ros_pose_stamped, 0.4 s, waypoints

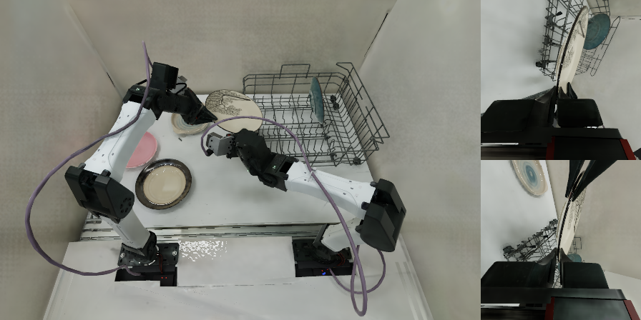R 342 -28 262, 87 36 -33, 41 -20 89, 5. L 381 72 293, 42 -62 -66, 27 -61 74, 5. Camera -116 0 857, 51 -3 -86, -3 -100 1
right_pose: {position: {x: 0.3416, y: -0.0278, z: 0.2616}, orientation: {x: 0.564, y: 0.588, z: 0.531, w: 0.234}}
right_gripper: {position: 0.0052}
left_pose: {position: {x: 0.3810, y: 0.0719, z: 0.2930}, orientation: {x: 0.885, y: 0.216, z: 0.146, w: 0.385}}
left_gripper: {position: 0.0048}

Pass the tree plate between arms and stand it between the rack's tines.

right_pose: {position: {x: 0.3454, y: -0.0239, z: 0.2655}, orientation: {x: 0.562, y: 0.587, z: 0.532, w: 0.237}}
right_gripper: {position: 0.0000}
left_pose: {position: {x: 0.3823, y: 0.0714, z: 0.2950}, orientation: {x: 0.883, y: 0.220, z: 0.144, w: 0.389}}
left_gripper: {position: 0.0000}
